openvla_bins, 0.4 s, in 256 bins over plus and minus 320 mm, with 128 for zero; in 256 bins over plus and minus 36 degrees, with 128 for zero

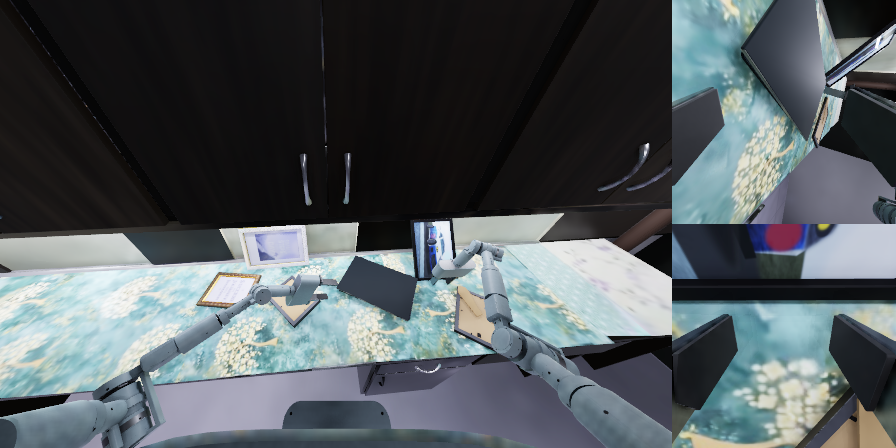R 524 289 944, -1 66 75, 100 -4 5, 70. L -28 289 828, 81 18 57, 46 -78 -42, 88. Base. Camera 858, 0 -77 -64

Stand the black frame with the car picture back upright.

128 131 130 129 128 128 194 128 128 128 128 128 128 255 128 128 128
